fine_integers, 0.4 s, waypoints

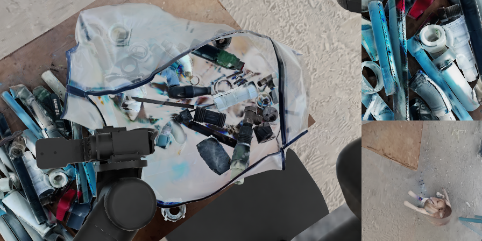R 366 -326 241, 78 24 -58, 28 -96 -2, 105. L 342 263 96, 21 22 -95, 89 -45 9, 23. Camera 164 182 970, 17 -11 -98, -54 -84 0
36575,-32571,24106,-26413,-3626,-13564,10520,34157,26292,9626,-25711,-16121,-4528,2327

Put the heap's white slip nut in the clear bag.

36575,-32571,24106,-26413,-3626,-13564,10520,35416,25519,9460,-20886,-21134,-2922,1806
